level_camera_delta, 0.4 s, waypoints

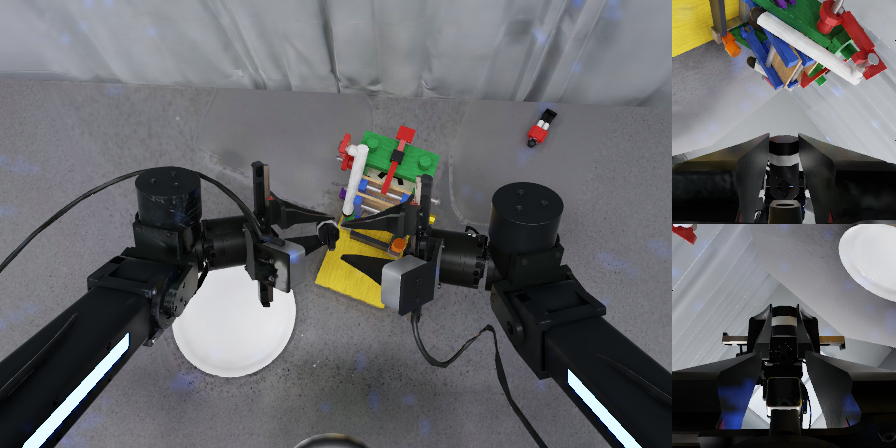R 18 533 151, -94 26 22, -1 63 -77, 39. L -15 565 177, 91 33 24, 2 -63 77, 24. Camera 768, 0 95 31, 100 0 0

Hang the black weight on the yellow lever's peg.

R473508507500501500501 L500500500500500500476
